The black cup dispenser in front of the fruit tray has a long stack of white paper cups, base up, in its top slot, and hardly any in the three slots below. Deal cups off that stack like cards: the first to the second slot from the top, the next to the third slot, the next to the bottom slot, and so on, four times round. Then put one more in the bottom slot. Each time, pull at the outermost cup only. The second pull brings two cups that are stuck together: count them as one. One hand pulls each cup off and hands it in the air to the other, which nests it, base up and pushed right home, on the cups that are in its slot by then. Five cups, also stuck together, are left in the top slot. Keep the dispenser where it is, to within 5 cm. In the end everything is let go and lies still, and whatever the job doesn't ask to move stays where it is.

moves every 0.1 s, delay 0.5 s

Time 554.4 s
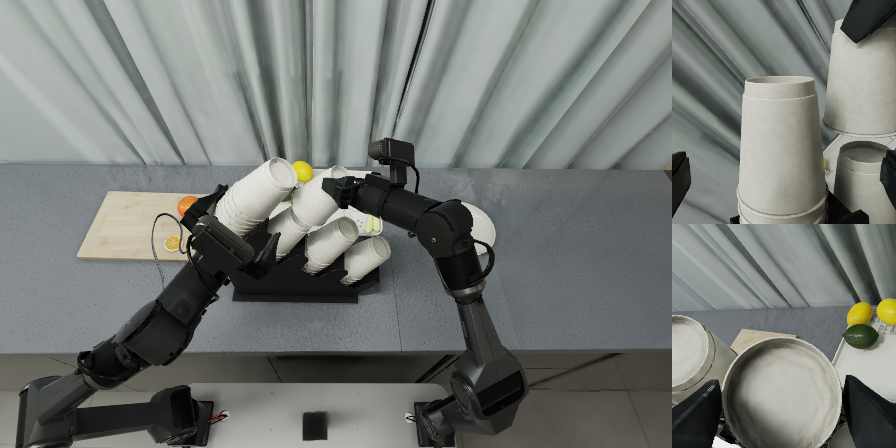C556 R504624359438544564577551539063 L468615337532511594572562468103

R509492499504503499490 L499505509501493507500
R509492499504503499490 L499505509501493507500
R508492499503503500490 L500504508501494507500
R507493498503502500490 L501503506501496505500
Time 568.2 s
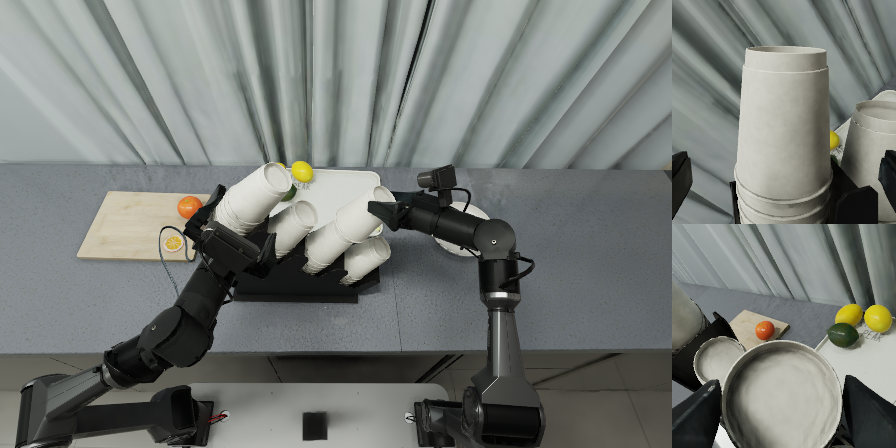C556 R525636360426535558568540562062 L467622341520514597575562476101

hold
R495508501 L502502511500500501494
R490516501501501500490 L504503521499500501495
R482527502 L509505535
R476534502 L514505542500503500500
R472538502 L513501535501503499500
R471539502 L510498525502504498500
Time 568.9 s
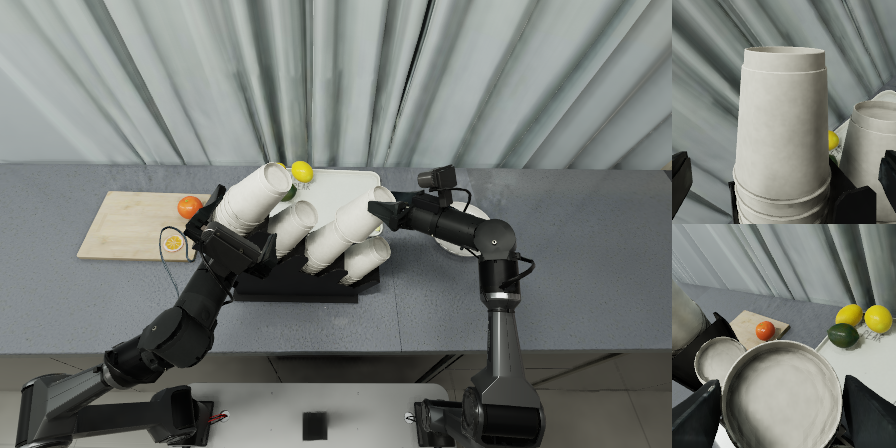C556 R525636360426535558568540562062 L467622341520514597575562476100

R476532502 L506493513502503497500
R482524501 L502490506502503496500
R488515499 L501489500502503496500
R490511498 L500489497502502496500
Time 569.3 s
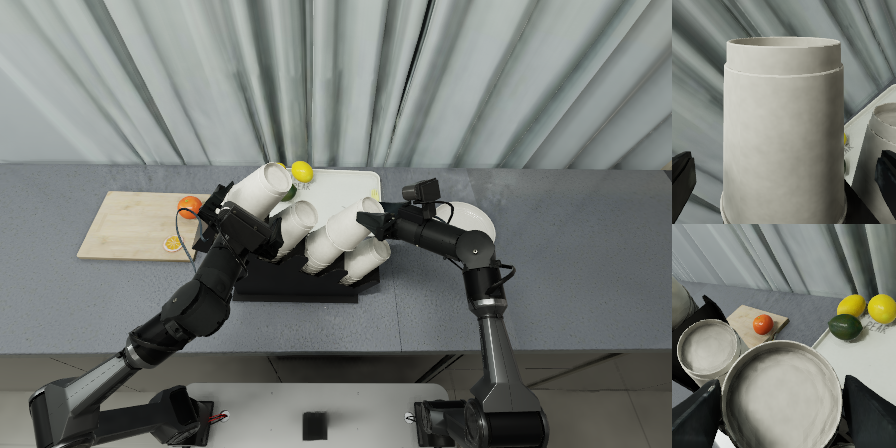C556 R519646360427535558568540561062 L469627353517517597573564476097

R493506497 L500489496501502496500
R495502497 L499489496501502496500
R497501498 L499489495501502496500
R497501498 L499491496501502497500
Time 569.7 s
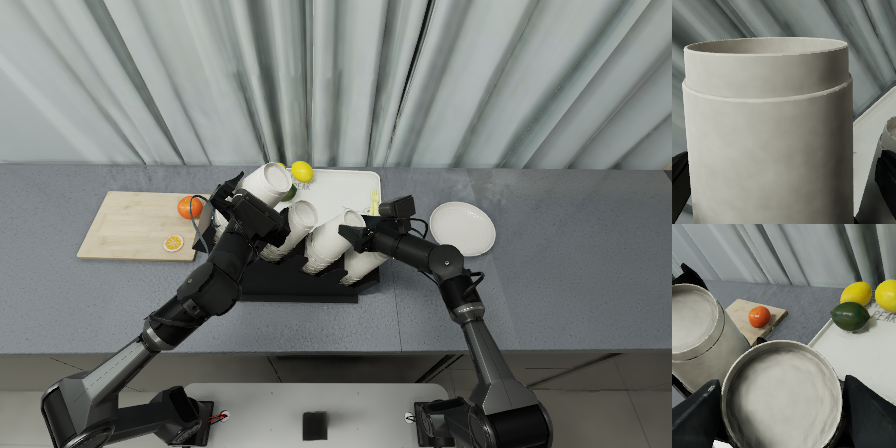C556 R512658361427535559569540561062 L471629359517517597572565476097

R497500498 L498493497501501497500
R497501498 L498494497
R497501498 L498496498
R498500498 L499498499
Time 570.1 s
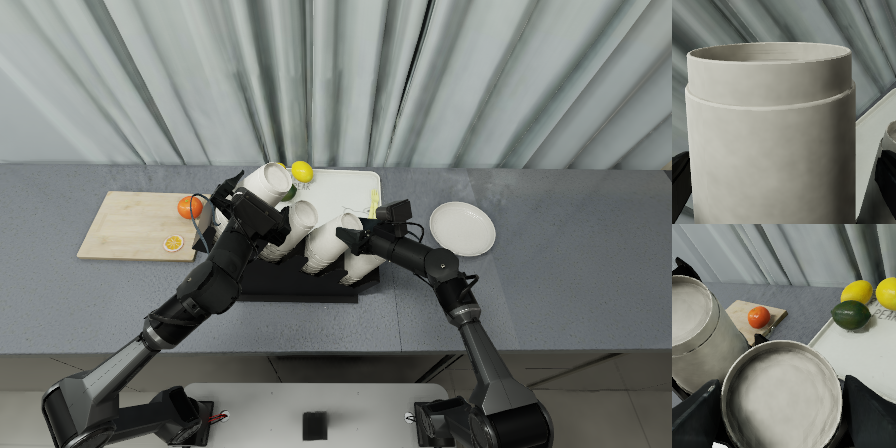C556 R511659361427534560569541560062 L471628360518517597573564475097

R498501499
R498501499
hold
hold
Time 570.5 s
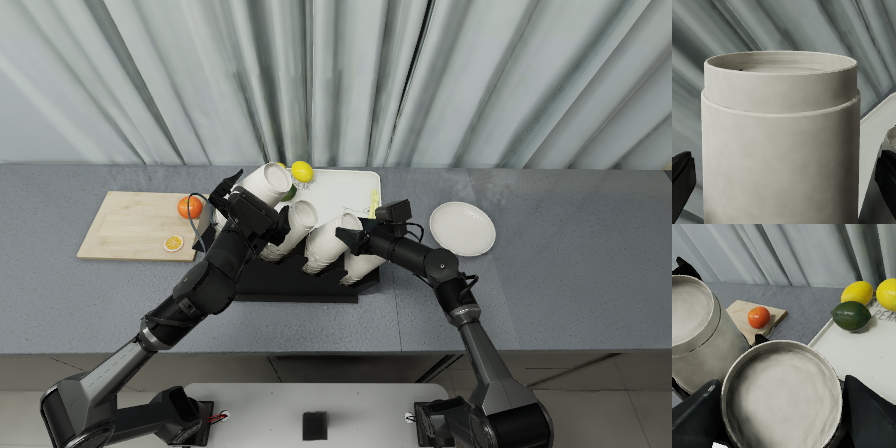C556 R511659361427534560569540561062 L471626359519516597574563475097

R499500499500499500522 L500500500500500500473
R499500499500499500522 L500500500500500500473
R509492496500500500514 L500500500500500501486
R521483495 L501501500500500501494
R534462496504501503500 L506494500500500501494
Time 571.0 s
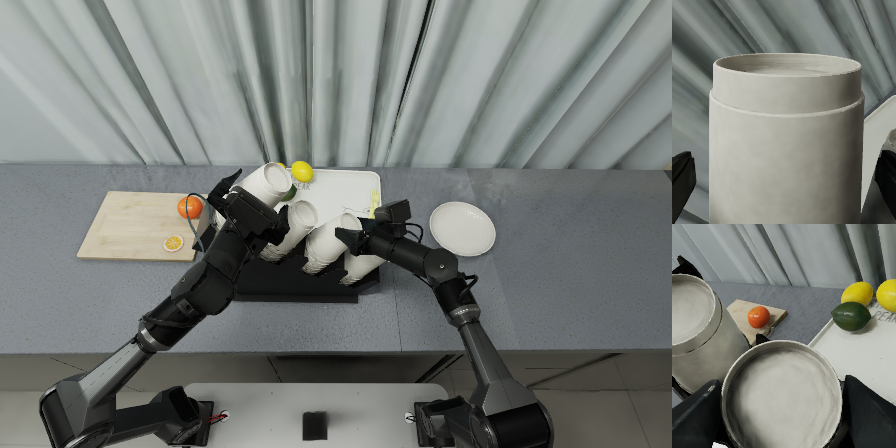C556 R511659361427534560569539561062 L471626359520516597574562475097

R541443496509500505500 L511487500500500501495
R537428493515498507500 L521474500500500501505
R530420489518496508500 L529465500
R518416482519494510500 L531463500
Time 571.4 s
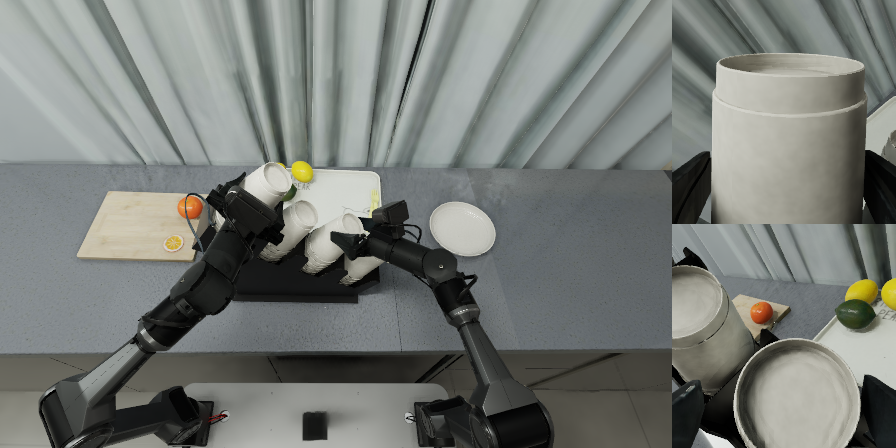C556 R511659360427535558568538563083 L471626359520515597574562475076

R510416478519493511500 L528466500
R500425478517493511500 L525475499498501502500
R494434480515494510500 L524481499499503503500
R491455490509496509500 L534494497499511504500
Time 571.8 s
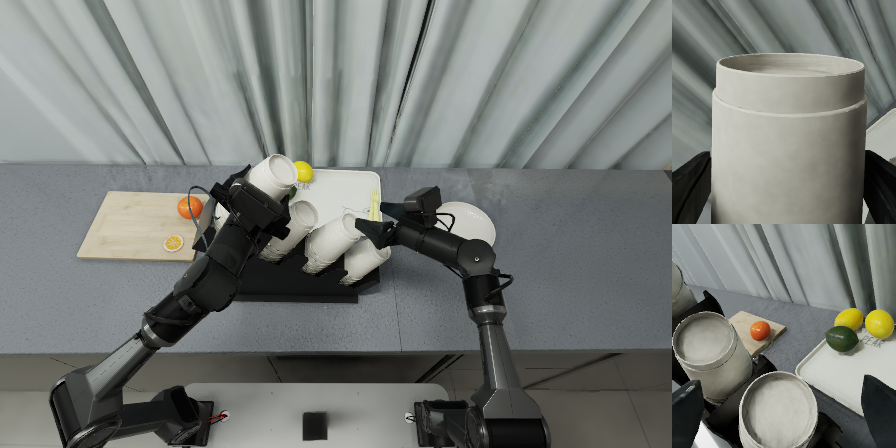C556 R523643359425527561567532567083 L475618358520513597575561476076

R489472500504497508500 L545504496500518506500
R494487507499499507500 L555515494500524507500
R501492511497502507500 L560519493500528507500
R505494512497503507500 L548517494500524506500
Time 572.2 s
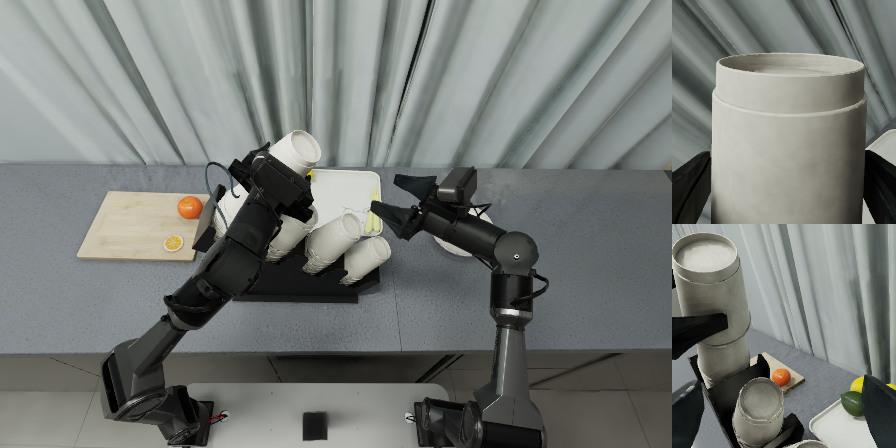C556 R524616352419508558559519579083 L485606358521514597575561475076

R506494511497503507500 L536513494500520504500
R506495511498503506500 L519505495501512502500
R506495511498503506500 L509497496502507499500
R505496509498502505500 L503493496502504498500
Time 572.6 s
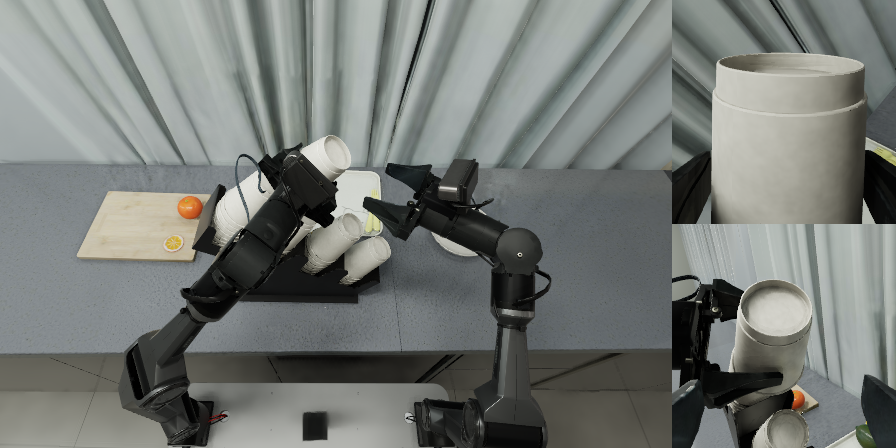C556 R519607348415502553553513584083 L499609357537518591565565461076

R504497506498502504500 L502493496502503497500
R502498502 L502493496502503497500
L501492496502503497500
L499491496501502497500
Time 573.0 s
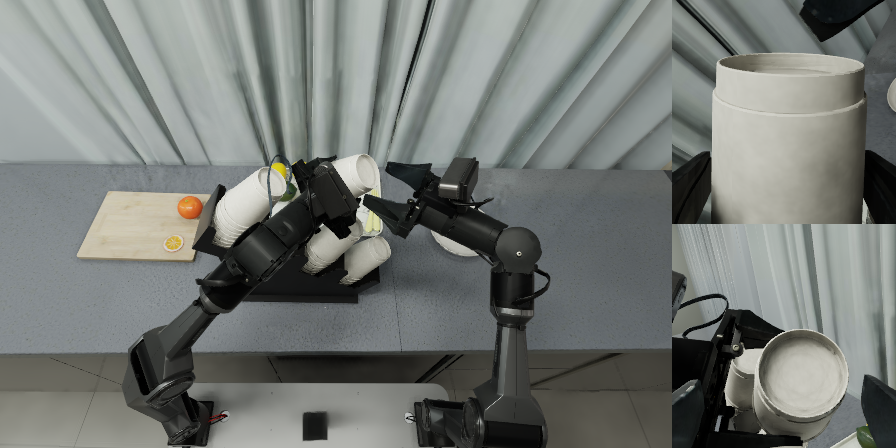C556 R519607349416501554554515583083 L510615356551523583552568448076

L498492496
L497493497
L498495498
L499496498
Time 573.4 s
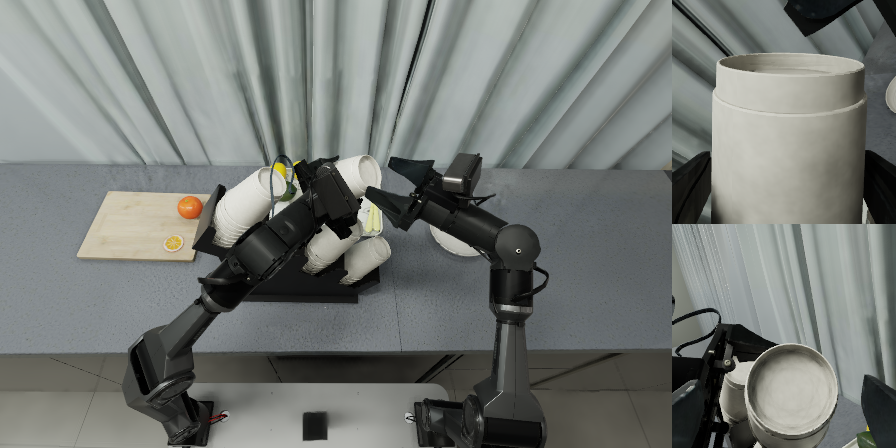C556 R521606351417499556555518582083 L511616356553523582551568448076

L499498499
hold
hold
hold
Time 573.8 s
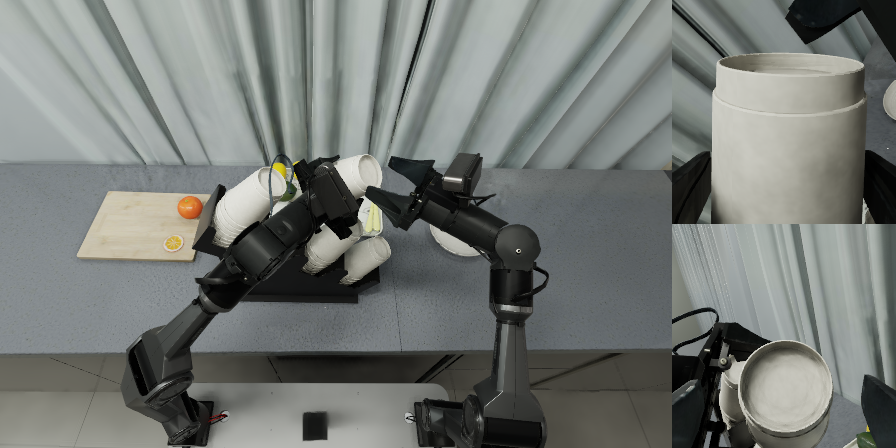C556 R521606351417498556555518581083 L510615355554522581552567447076

hold
R492501503501500500495
R483503507501500500495
R481503510501500500495
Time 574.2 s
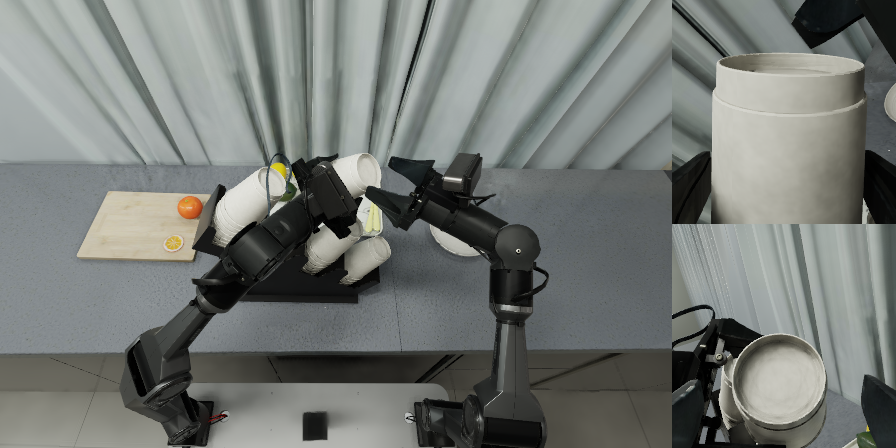C556 R521606351417498556555519581083 L510614355554521581552567448076

R483504512501501499495
R490505512501501499495
R495504509501501498495
R498503505501501498495
R499502503501501498495
R499502503501501498495
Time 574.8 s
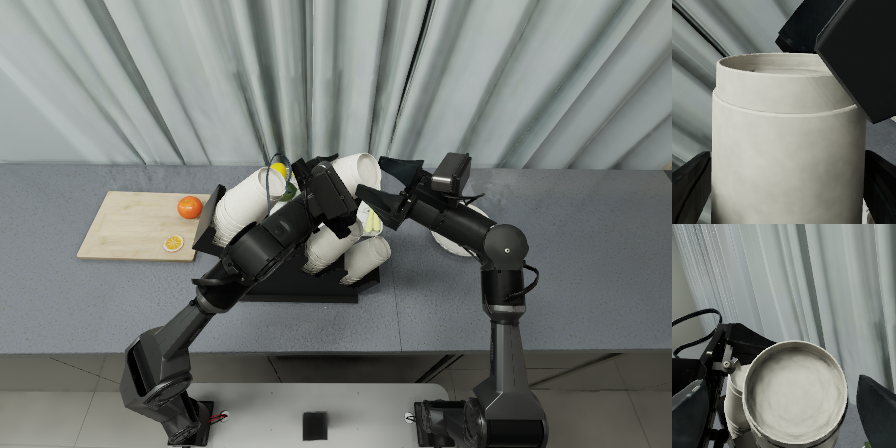C556 R516606351417497555554519582076 L510614355554521581552567448076

R499502503501500498495
R499502502501500498495
R499501501501500499495
R499500500501500499495
